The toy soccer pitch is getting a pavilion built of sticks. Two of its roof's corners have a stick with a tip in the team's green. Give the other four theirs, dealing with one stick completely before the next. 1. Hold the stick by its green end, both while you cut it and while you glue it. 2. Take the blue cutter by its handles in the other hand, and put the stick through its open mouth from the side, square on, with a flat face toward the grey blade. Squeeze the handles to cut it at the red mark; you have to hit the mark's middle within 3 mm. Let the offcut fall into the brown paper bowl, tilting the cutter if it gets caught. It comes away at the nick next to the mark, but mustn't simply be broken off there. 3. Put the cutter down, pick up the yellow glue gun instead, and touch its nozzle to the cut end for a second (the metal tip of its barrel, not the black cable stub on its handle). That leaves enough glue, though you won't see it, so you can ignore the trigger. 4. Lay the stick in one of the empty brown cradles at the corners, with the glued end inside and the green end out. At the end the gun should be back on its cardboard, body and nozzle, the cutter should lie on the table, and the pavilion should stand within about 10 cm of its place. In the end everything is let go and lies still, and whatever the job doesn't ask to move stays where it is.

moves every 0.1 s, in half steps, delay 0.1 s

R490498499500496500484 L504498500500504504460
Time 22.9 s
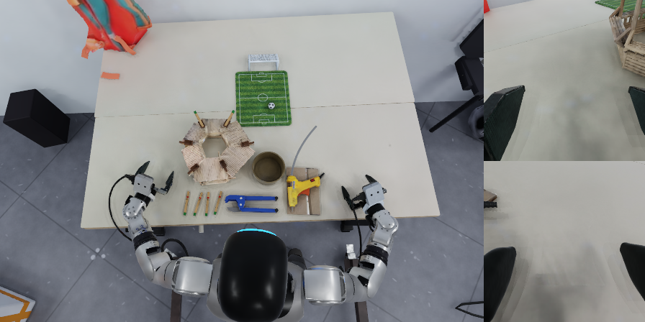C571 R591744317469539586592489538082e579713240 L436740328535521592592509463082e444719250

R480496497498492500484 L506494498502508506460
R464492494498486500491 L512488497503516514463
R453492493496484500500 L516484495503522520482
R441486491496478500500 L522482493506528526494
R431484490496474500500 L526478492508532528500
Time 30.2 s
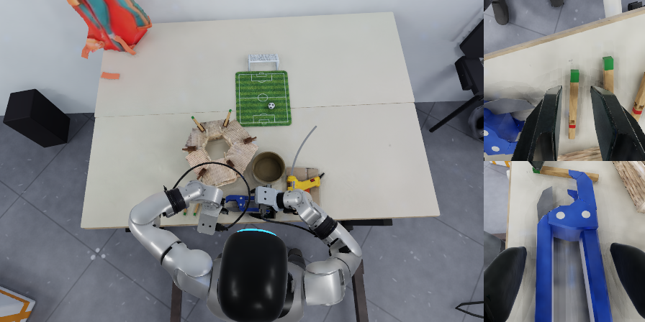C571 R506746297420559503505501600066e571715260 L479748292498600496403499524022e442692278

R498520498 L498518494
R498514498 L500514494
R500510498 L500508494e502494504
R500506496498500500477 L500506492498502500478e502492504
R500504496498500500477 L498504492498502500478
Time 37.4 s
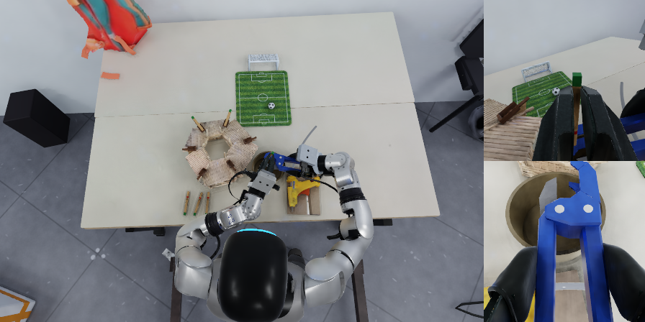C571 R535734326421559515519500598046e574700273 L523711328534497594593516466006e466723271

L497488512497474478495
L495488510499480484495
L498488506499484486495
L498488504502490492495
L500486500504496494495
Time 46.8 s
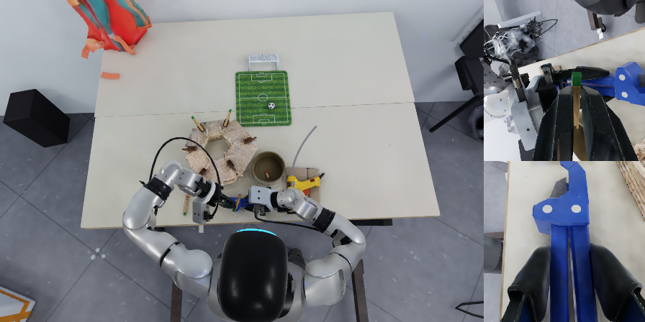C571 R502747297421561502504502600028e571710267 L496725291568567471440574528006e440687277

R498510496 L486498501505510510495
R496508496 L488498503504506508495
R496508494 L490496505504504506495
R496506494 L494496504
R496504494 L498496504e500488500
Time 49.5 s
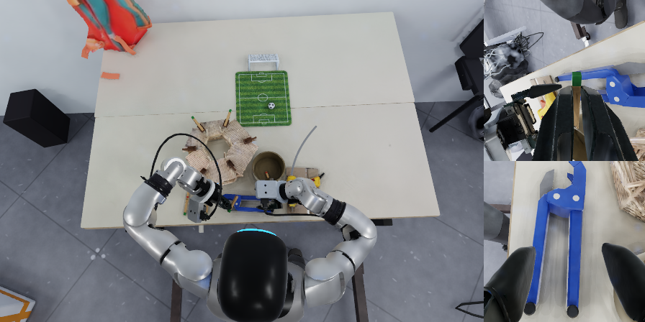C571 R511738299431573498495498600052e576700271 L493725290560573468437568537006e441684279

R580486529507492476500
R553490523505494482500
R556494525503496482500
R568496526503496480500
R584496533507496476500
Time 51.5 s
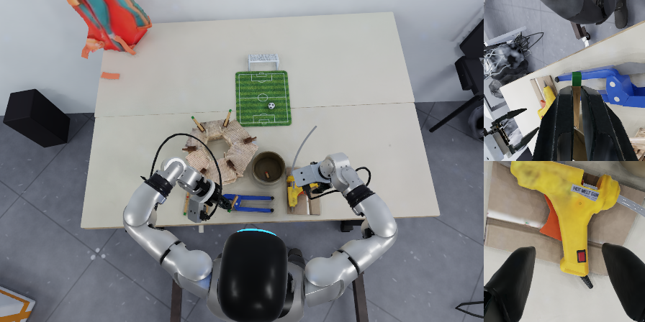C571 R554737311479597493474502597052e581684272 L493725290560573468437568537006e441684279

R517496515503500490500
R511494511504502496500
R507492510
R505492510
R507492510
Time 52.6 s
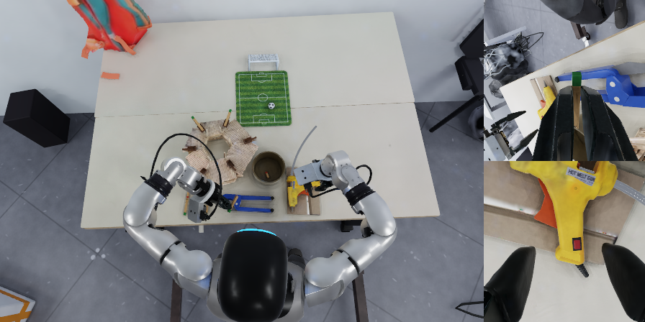C571 R556737313483598494474501596052e580683272 L493725290560573468437568537006e441684279

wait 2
R500516500
R500532500
R502546500
R502552496
R502548496
R502542496
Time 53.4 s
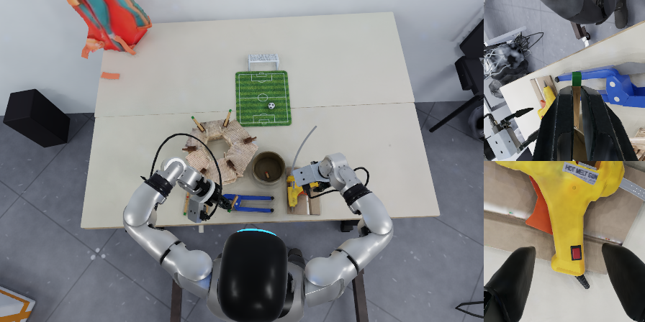C571 R556743314483598495474500596052e579686273 L493725290560573468437568537006e441684279

R502532496
R502528494 Le500486500
R502518494 Le500486500
R502514492 L496506496
R502510492496498498462 L498506494
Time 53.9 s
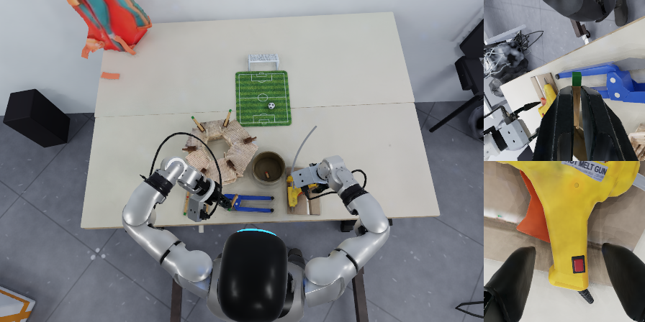C571 R556748314483598496474500597052e578688273 L493725291560574469436568537006e441682279

R500510492496498498462
R500508494496498498476
R500508494498500498486
R500508494498500498485
R500506496498500498485
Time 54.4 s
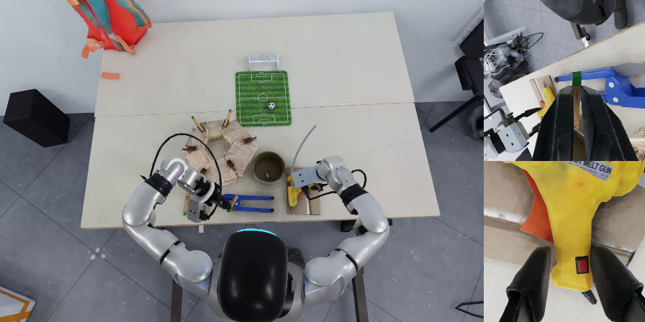C571 R556748314483598495473501596029e578688274 L493725290560573468436568537006e441683279

R502490496 L518506497504498500495
R502474496 L536512494506494500495
R498450500500506502490 L562512492504494498495
R490432509502514508490 L576512496502494498495
R486442509503512510490 L562508496
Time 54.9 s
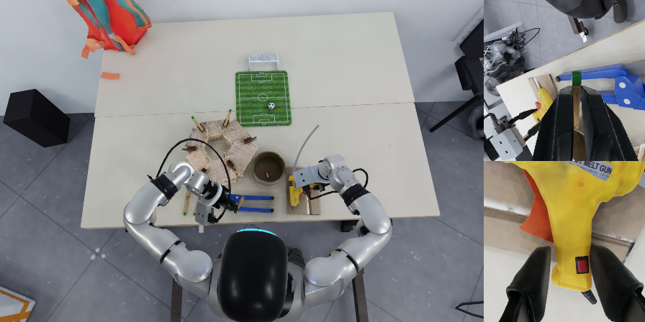C571 R557744313485599495476502597029e579686273 L499728290560575472435566538006e442683280

R471454518502516508490e493472512 L550506501498498498495
R461460526502518508490e483476521 L544504503496502498495
R461466524500518506490 L544504505
R469478516498516506490 L535502510
R481482513500512504490 L524500507498500500495
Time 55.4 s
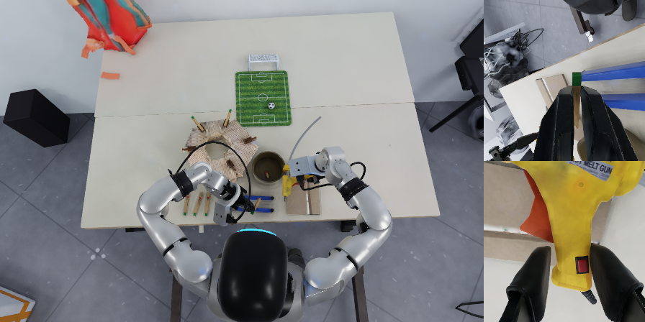C571 R551735317480598498486499599029e577682276 L510730289560575470436566539006e449685285

R481484513500510504490 L520498505
R479484515502508504490 L518498503
R479484515502508504490 L516498503
R483486515502508502490 L516498503496500498495
R481486515502506502490 L516498503
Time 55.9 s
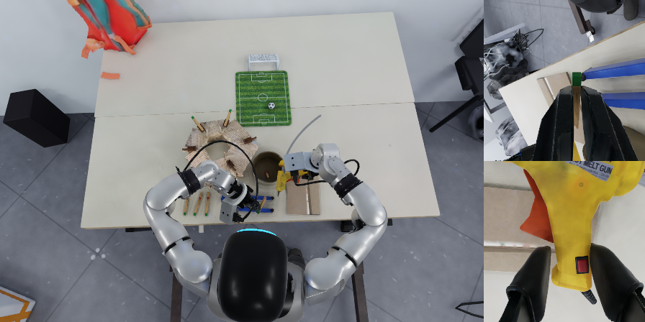C571 R547734319479598499493500600029e574681278 L514730290559575470436566539006e452686288

R481486513502506504490e489484511 L516496503
R483486513502506504490e488482509 L516496503
R488490507 L512496501
R496494504 L506496502
R496492504 L504494502
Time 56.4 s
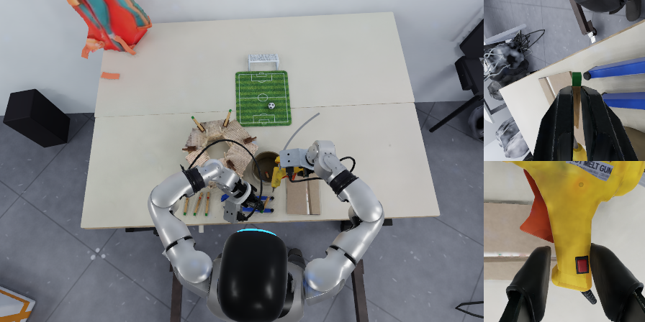C571 R544733321478598500497500600029e572680280 L517731291559574469436567539006e455687289

R496492504 L504494502
R496490504 L504496500
R496490504 L504496500
R496492504 L504496500
R498496502 L502496500
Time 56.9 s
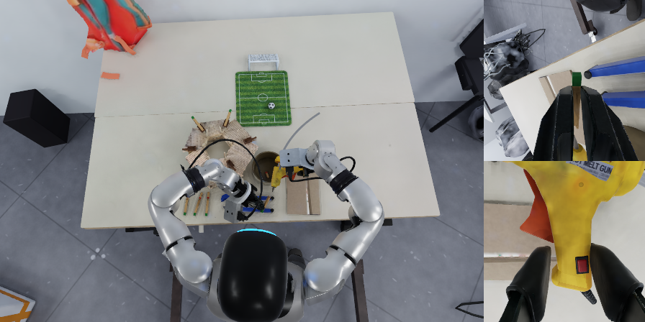C571 R544733321478598500497499600029e572680280 L517731291559574469436567538006e455686289

hold
hold
hold
L502500506
L503500512
L503498512
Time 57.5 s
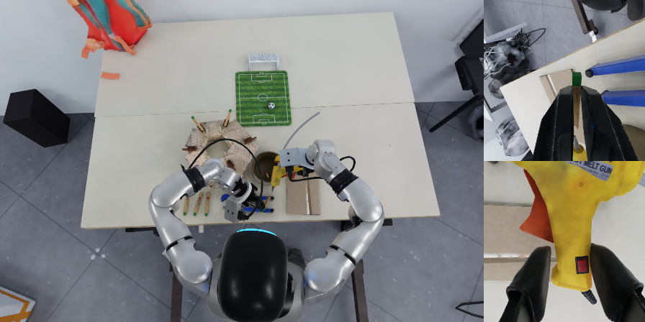C571 R544732321478597500497499600029e572679280 L518730292560574469436567538006e455686289

L503500510
L503500512
L505502512
L503502514
L503502512
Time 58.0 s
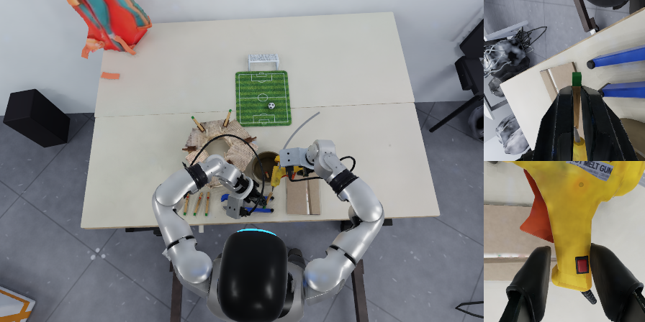C571 R544732321478597500497499600029e572679280 L519730294560573469437568537006e457686290

L503500512
L500500508
L500502506
L500502504
L498502504
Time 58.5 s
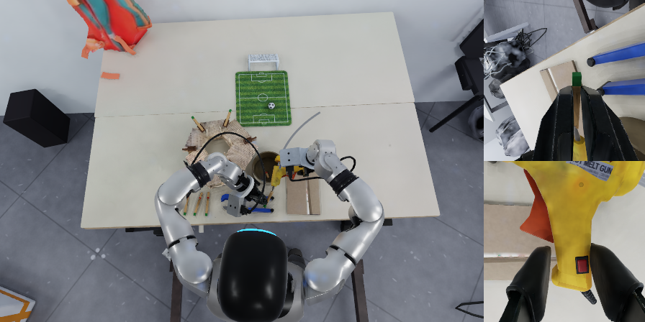C571 R544732322478597501497499600029e572679280 L519730295560573467437568537006e459686291

L498500504
L498500504
hold
hold
hold
hold
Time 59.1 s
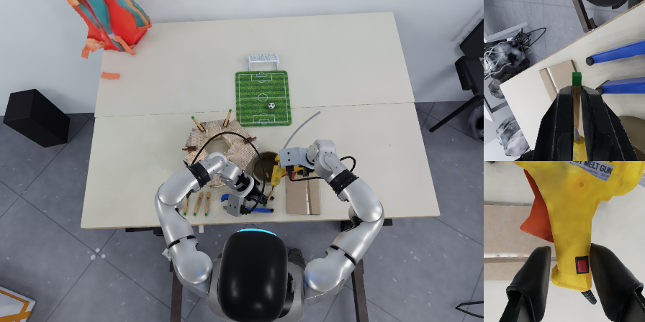C571 R544732322478597501497498600029e572679280 L519730295559574468437568538006e459686291

hold
hold
hold
hold
hold
hold
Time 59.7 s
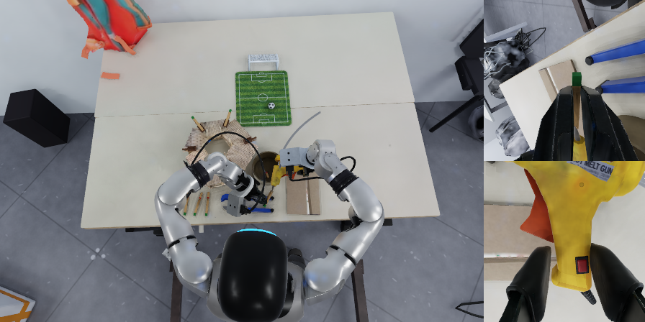C571 R544732322478597501497498600029e572679280 L519730295559574468437567538006e459686291

hold
hold
hold
hold
hold
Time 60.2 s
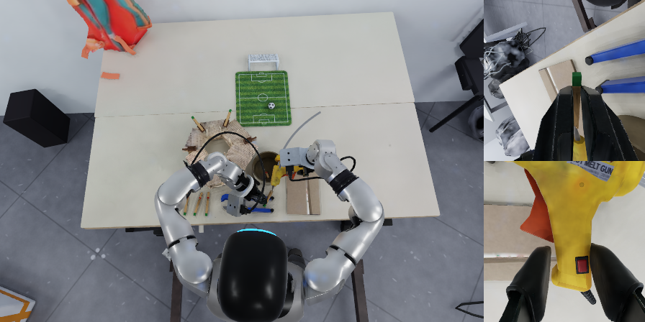C571 R544732322478597501497498600029e572679280 L519730295559574468437567538006e458686291

L493502484
L486502469
L488500471494488500495
L499498476486480501495
R512502495 L504496492480468503495
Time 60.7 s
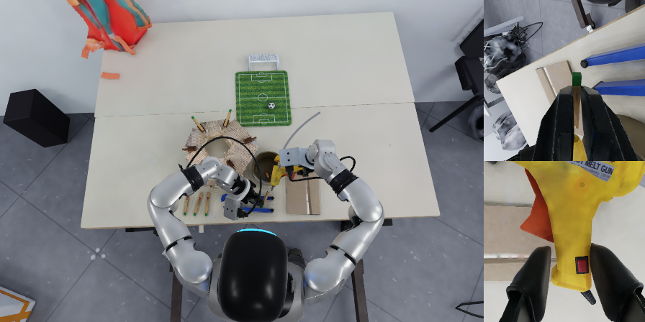C571 R544732322478597501497499600029e572679280 L517730294561575473434566535006e454686289

R523504489502500498490 L502496498478464505495
R537510478502496498490 L502492506478460505495
R543514473502494498490 L505490510480460503495
R548522469500492496490 L505488516480460503495
R548528467498492496490 L505486520480460503495
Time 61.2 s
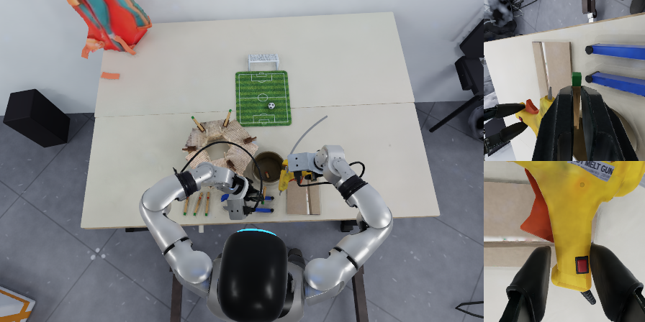C571 R551733318479598501496498600029e577679276 L517727297565574484426567507006e450684286

R542536469498492494490 L506486526480460505495
R537540474498492492490 L506486528480458505495
R525540483498492492490 L504486530480458505495
R519538489498494492490 L504484532480460505495
R514532493 L504484536480460505495
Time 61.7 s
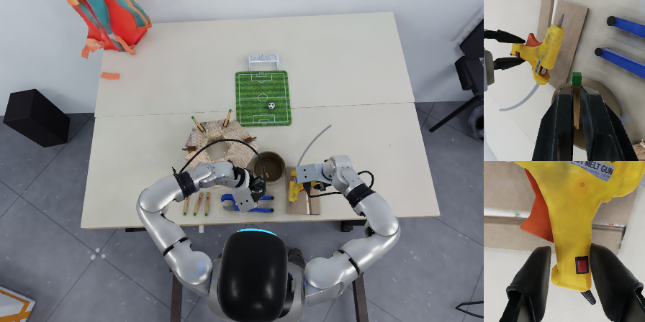C571 R557741312482598497489501599029e581681272 L518723306566575498427563475006e449682286

R510528495 L504482538480458503495e508502506
R508524498 L504480542482458503495e510504507
R506522498 L505478544482456503495
R508520498 L503482544482458503495
R508518496 L501482546484456503495
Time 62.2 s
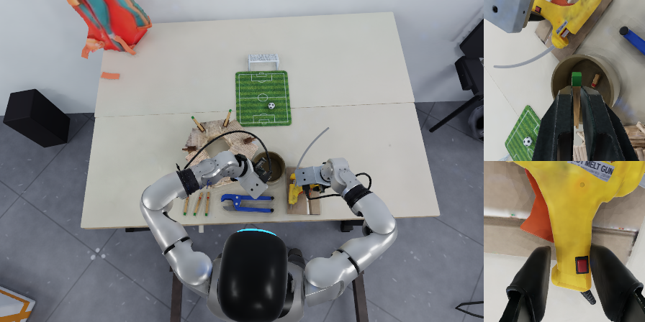C571 R558745312483599497488501599029e580683272 L518719314562578508436557448006e451681287

R508514496 L499484546484458503495
R506514496 L499484544484458505495
R506512498 L497486544484456505495
R506508498 L495488544484456505495
R508506496 L493490545484456503495
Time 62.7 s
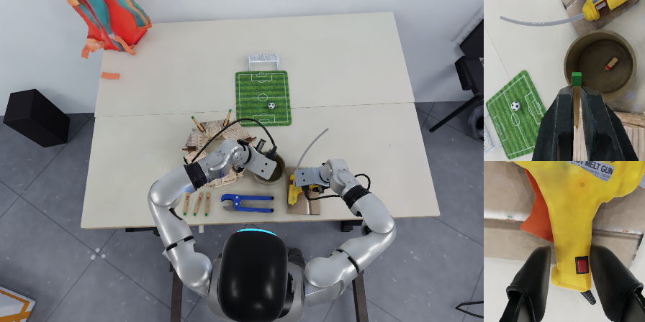C571 R558747312483599497488501599029e580684273 L518714326554582520457547423006e458677290

R508506496 L492490543484456503495
R508506496 L490492541484456503495
R508506496 L490494539484456505495
R506504496498500500524 L488494537486456505495
R504502498498500500524 L486496535486456505495
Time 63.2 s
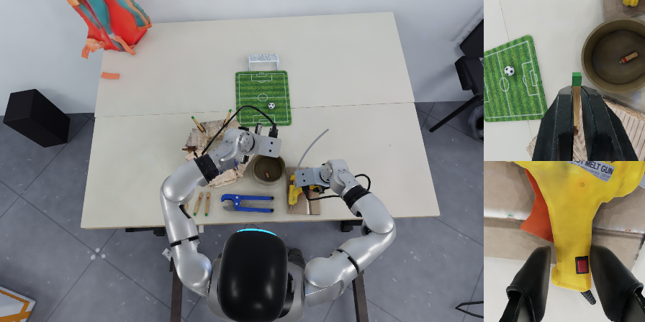C571 R558747312484599497488501599032e580684273 L517712335544586527484537409006e465675292

R504502498498500500516 L485500523490470503495
L487502521492472502495
L487500519492472504495
L491500517492474504495
L487502515492474504495
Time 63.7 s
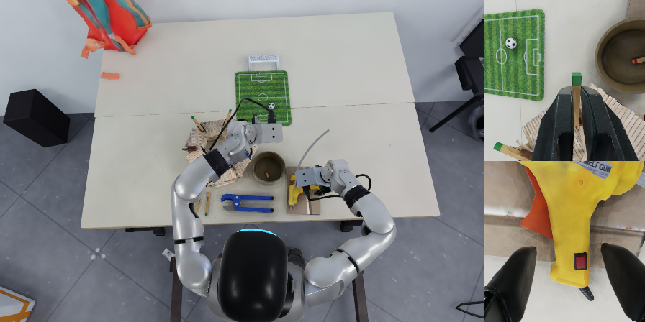C571 R559747312483599497488501599051e580684272 L515711340535588531507531405006e472673293

L485504515492470504495
L485504513492472504495
L485504511492472506495
L484504509492470506495
L486504507494474506495
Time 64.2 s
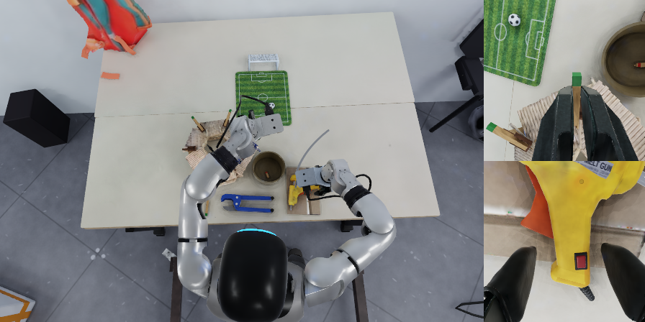C571 R559748312483599497488501599051e580684272 L514711342527591532526525407006e478672293

L484504507496478506495
L488504505498488506495
L492502502500496506495
L494502502
L496502502
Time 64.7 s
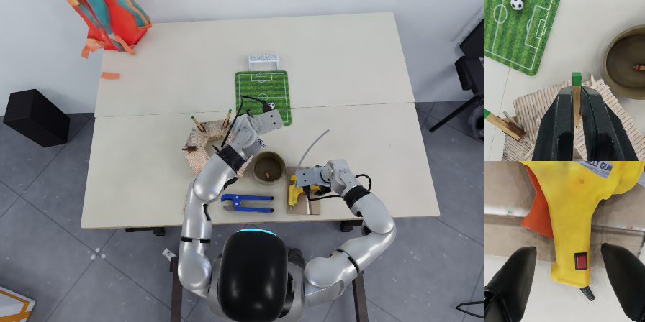C571 R559748312483599497488501599051e580684272 L512711343523592532537522410006e482672293

L494502502
L496500502
hold
hold
hold
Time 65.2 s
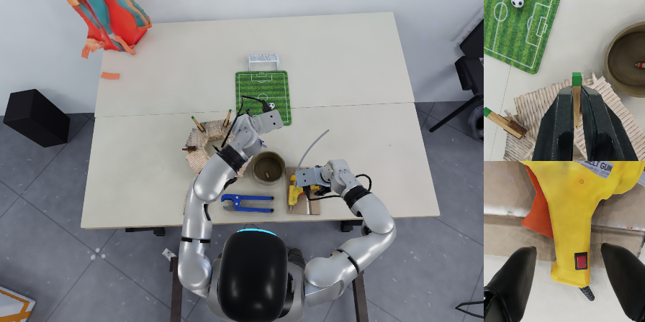C571 R559748312483599497488501599051e580684272 L512712343522592532536523409006e483672293

hold
L502508504
L504516508
L504516508
L500518506
L498520504
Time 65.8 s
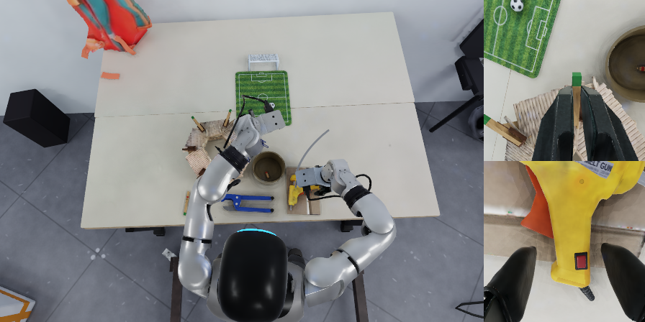C571 R559748312483599497488501599051e580684272 L513713344522592532535523409006e484673292

L498520502
L500518500
L502518500
L504514500
L500510498
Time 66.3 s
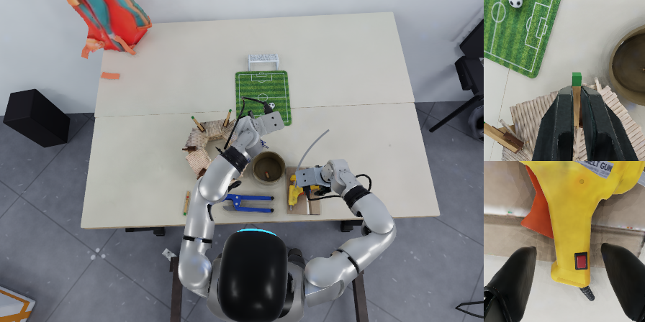C571 R559748312483599497488501599051e580684272 L513716344521592533536524410006e485675293

L496506498
L496506496
L498508496
L500508496
L502506496
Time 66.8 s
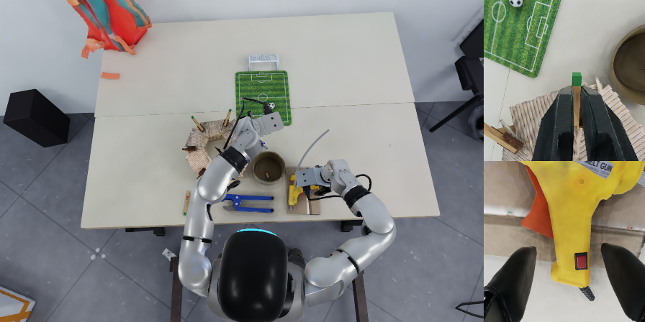C571 R559748312483599497488501599051e580684272 L513716345520592533535525410006e484675293

L502506496
L502506496
L500506498
L500506498
L500504498
L502504496
L502504498
L500504498
L500504498
L500504498
L500504498
L500504498
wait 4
L498496498
L496490498
L500494498500498502495
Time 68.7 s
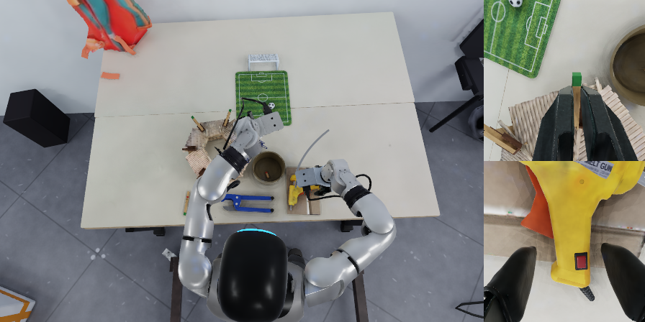C571 R559748312483599497488501599051e580684272 L513717344521592532536523410006e484675293

L502494504504498504495
L502496506504498504495
L502500506
L500500504
L498500502
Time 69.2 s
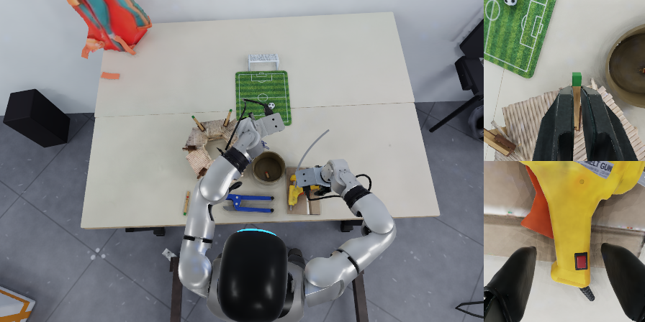C571 R559748312483599497488501599051e580684272 L513718344520593532537523410006e485676293

hold
L496500502
L496500502
L496500502
L496500502
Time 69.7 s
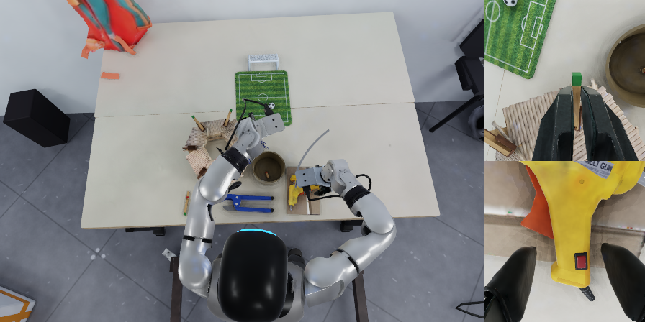C571 R559748312483599497488501599051e580684272 L513718344520593532536523410006e485676293

hold
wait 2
L498500500500498502514
L498500500500498500512
L498496502502500500507
L502486506
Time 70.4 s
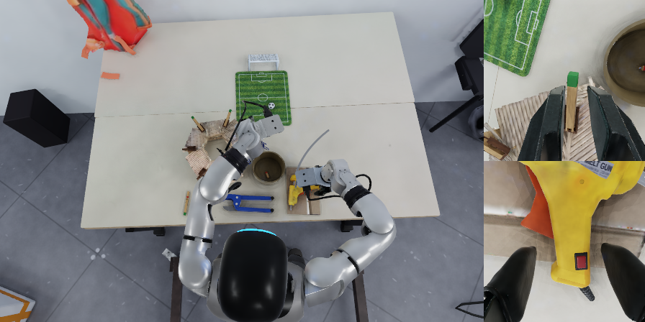C571 R559748312483599497488501599051e580684272 L513720343519593530537522410017e485676293

L504486504
L506488504
R500490502 L502476496
R500480502 L495464488
R500468502 L491466481498514504513
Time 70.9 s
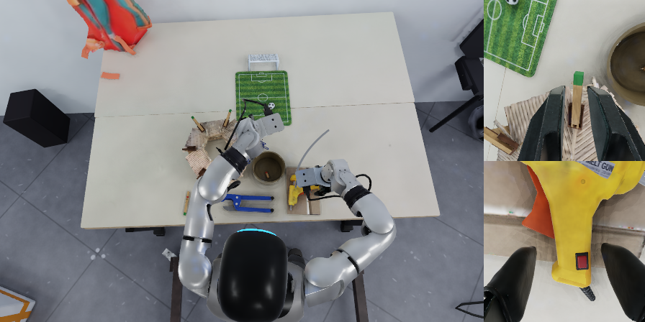C571 R559747312484599496488502599051e580684272 L512716344519592533536524410017e483675293

R500460504 L494478474498528506513
R490462501502502508515 L492488468498540508507
R482464499503504514515 L490490463499546510500
R466466494503506522507 L491490454499548510500
R451466491502506526500 L487492451501548512500
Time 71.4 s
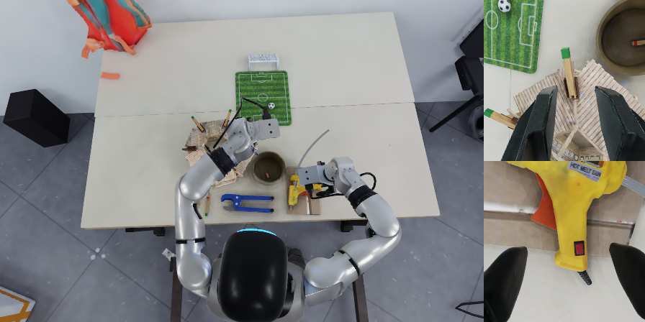C571 R559741311481598497489501599064e581681271 L509711339522593529518525405030e475671293

R437472486502504530500 L483496447501548512500
R429478482500504532500 L481498443501550510500
R421482481500504532500 L481502441501550510500
R417484481500506532500 L478504439501550510500
R415486479500506530500 L476508437501548512500
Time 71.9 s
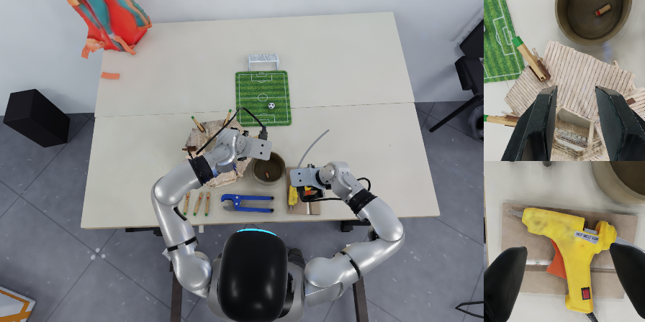C571 R544736307459591497493500600065e583681269 L503710327523595521478526406030e461668289

R413488477498504530500 L472510440501548512500
R441490483499502520500 L484508459500534508500
R443494485499504520500 L482510459500534506500
R435494482499504524500 L475514453500536508500
R447494485499504518500 L480512463500528506500
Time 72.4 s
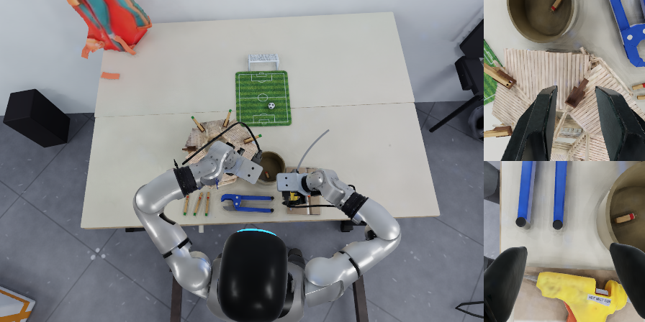C571 R530735304445584498496499600065e582683270 L498711317521597516453524415030e452667285

R443494485499504520500 L480520461498532508500
R433496484499504524500e490538505 L471526456499538510500
R447496485499502520500e492532502 L476522465498528508500
R451494489501504518500 L476528461500532508500
R445496489501506522500 L469536456501536510500
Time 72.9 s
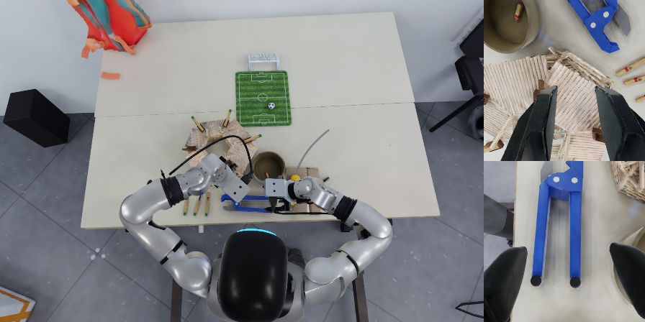C571 R516736299432573498499501600065e580690271 L491715309518598512431521430030e444668279

R443502483499506524500 L459544448501544512500
R451500487499506522500 L461546448501548514500
R465498492501504520500 L461550450501548514500
R474500494501502516500 L463550452501548514500
R486498499503502510500 L465552454501548514500
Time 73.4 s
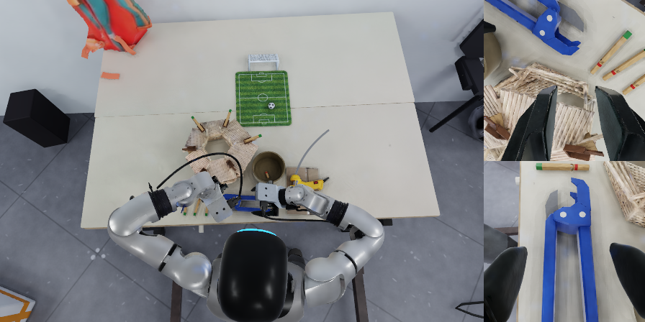C571 R507737297422563501503502600065e578696271 L481723299512599510412515455030e438671272

R492496500502500506500 L467548456501546514500
R496496500 L478536467501532510500
R498496500 L482532473501528510500
R498496498 L485532475500526508500
R496496498 L483532475498526508500
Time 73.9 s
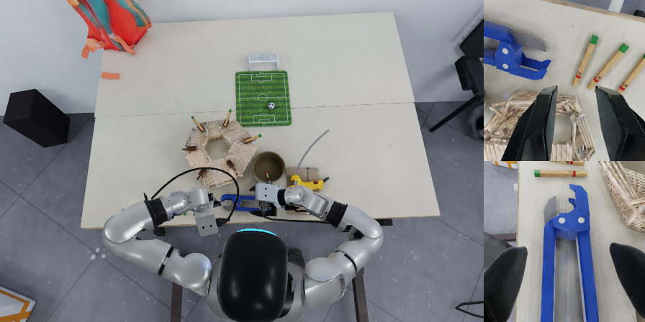C571 R506738297420560502504502600065e578697270 L476731293506599512402508481030e435673268

R496496498 L489524481498518506500
R498498498 L493522482498516506500
L493520482498516506500
L493522482498516506500
L493522482498516504500
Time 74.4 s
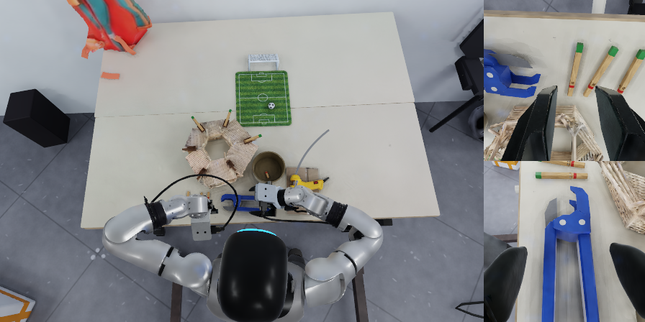C571 R505737297420560502504501600065e578697270 L473735291502599514400503495030e434674268

L495518484496512502500
L497516484496512504500
L495518484496514504500
L497516484496510504500
L497512486496504502500
